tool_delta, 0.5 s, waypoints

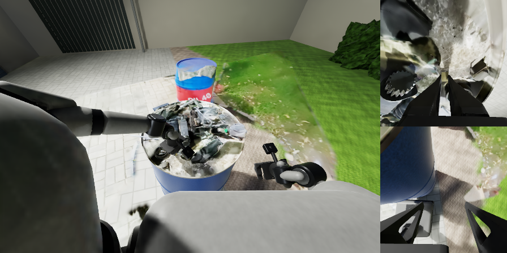R 355 573 283, 8 85 52, 99 -15 9, 89. L -78 538 345, 0 100 0, -66 0 -75, 14. Base. Camera 556, 0 72 70, 100 0 0

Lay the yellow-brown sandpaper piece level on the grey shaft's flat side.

R500500500500500500500 L500504453499500499496
